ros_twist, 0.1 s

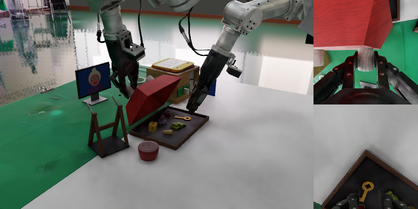R 332 -63 54, 33 24 -91, -58 81 0, 38. L 505 82 132, 9 -35 -93, 21 92 -32, 31. Camera -96 820 501, 50 -76 -40, -84 -55 0

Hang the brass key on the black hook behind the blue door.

right_twist: {linear: {x: 0.000, y: 0.000, z: 0.000}, angular: {x: 0.00, y: 0.00, z: 0.00}}
right_gripper: {position: 0.038}
left_twist: {linear: {x: -0.013, y: 0.009, z: -0.002}, angular: {x: 0.00, y: 0.00, z: 0.00}}
left_gripper: {position: 0.000}
